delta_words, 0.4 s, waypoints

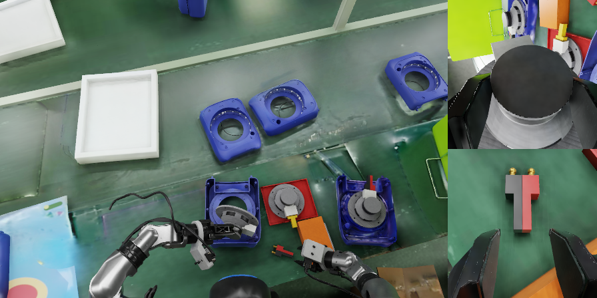R 225 1124 161, -67 71 22, 32 0 95, 35. L 14 939 195, 88 45 14, -45 89 1, 52. Camera 1167, 0 91 42, 100 0 0

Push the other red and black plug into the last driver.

R right 0 tipaway 0 close 1 L right 6 down 9 away 9 tipnear 18 ccw 7 tipright 4 close 41
